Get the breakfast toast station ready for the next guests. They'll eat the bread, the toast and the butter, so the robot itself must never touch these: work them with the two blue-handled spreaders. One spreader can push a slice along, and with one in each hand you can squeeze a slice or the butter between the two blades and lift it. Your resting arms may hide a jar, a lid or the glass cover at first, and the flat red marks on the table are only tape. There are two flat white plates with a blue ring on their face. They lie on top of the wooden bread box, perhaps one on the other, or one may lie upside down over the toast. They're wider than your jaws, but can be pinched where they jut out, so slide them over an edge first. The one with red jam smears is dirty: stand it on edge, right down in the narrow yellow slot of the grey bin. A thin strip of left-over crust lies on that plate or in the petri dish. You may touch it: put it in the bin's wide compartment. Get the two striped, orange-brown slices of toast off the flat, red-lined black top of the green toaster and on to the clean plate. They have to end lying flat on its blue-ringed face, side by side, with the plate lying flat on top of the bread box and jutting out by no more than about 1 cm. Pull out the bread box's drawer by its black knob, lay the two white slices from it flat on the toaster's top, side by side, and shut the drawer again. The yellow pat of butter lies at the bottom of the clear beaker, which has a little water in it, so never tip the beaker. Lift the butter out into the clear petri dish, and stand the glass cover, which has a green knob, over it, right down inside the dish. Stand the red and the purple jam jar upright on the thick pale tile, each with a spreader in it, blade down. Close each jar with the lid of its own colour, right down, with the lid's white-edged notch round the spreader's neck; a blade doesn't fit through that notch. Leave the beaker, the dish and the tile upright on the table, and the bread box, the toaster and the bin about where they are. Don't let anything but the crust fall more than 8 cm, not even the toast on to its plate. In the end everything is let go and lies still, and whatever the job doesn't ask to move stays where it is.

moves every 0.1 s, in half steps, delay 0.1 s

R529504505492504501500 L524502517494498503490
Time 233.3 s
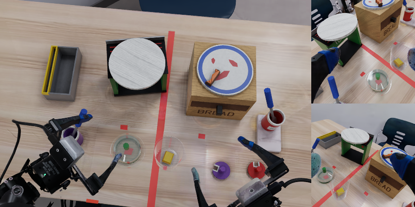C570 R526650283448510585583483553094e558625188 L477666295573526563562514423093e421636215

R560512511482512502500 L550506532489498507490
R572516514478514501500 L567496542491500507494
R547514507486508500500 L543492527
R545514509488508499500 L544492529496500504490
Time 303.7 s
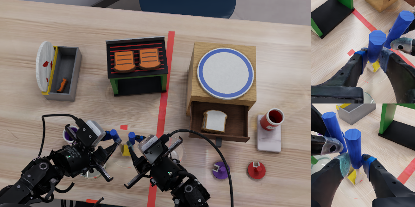C570 R484696300435534568574507567015e544657221 L479696301568550553565492425014e418642233

R510508503 L485508506501498508490
R511508505 L485508506501498508490
R511508505 L485508506501498508490
R511508505 L485508506501498508490
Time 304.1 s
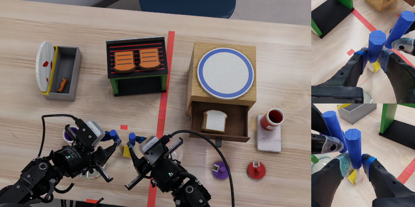C570 R484696299435535568574506567015e545657222 L479696301568550553565492425014e418642233

R508508503 L487506506501498506490
R506506503 L490506503
R504504502 L492504503
L494504501
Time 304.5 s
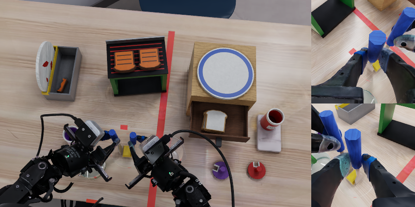C570 R485696300436535569574506566015e545657222 L479696301567551553565493425014e418642233

L496502500
hold
hold
R502492500 L498492500
R502484500 L498484500
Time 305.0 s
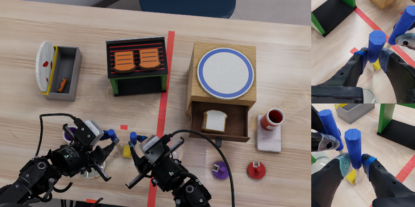C570 R485697300436536568575505566015e545657222 L478696302566552554566494425014e417642233

R502466502 L502466500
R502458500 L504456500
R508450513 L507448511504502500490
R511448525504500502490 L509446525506500497490
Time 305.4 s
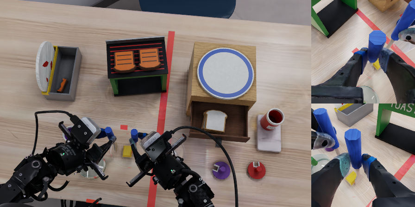C570 R486690301437537569575505566015e547656222 L477690302566553554566494425015e415639234

R519440544506498503490 L513438545507498495490
R525432561509496507490 L517432560509496493490
R534428568509494507490 L522422566509494493490
R533428561505490507490 L521422562505492495490
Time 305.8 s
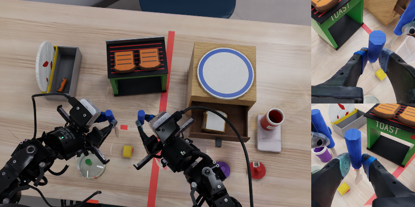C570 R491680310435533569574505567015e549656226 L478681310565551557568495427015e415639237

R533428561503488506490 L527418559505490495490
R531426561503488506490 L527418557505488495490
R530430565501490506490 L529420557505490493490
R530438565498490504490 L529424559503492494490
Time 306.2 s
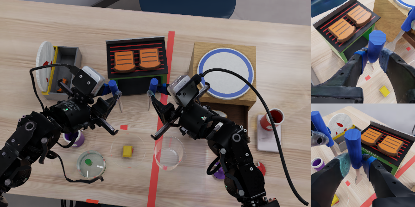C570 R498664324428529563567508573015e553655240 L482665324560549564575495434015e419643247

R529444573500490504490 L528432565504492496490
R527448577502492502490e524460586 L527440571504494496490
R519466572e521460576 L520460568
R511482559502498496490 L515474561
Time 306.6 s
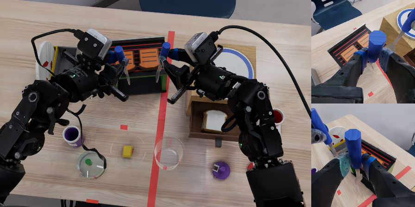C570 R503654337425527560564509576015e555650254 L485654336558547567578494437015e424646258

R503492546 L512488547502500498490
R500492536 L512490537
R497492523e509478525 L509494523
R496500517502498500490e512480519 L508498519
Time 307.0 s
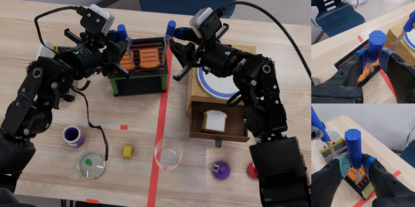C570 R504651346424528559563508577015e556645263 L486652346557546568579493438015e429646266

R500508516 L508504517502504498490
R502508518 L508506515
R498506514 L506506515
R493504511502500500490e506486513 L508504513
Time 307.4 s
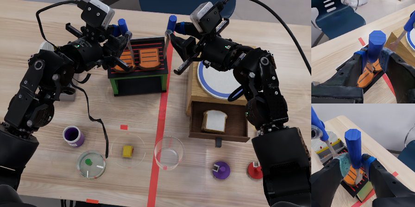C570 R505653349426529560564506576015e557642265 L487653348558545568578493438015e430645268

R495502507e511484511 L507500509
R498508502 L508504503
R502512504 L508508501
R498510500 L508508497
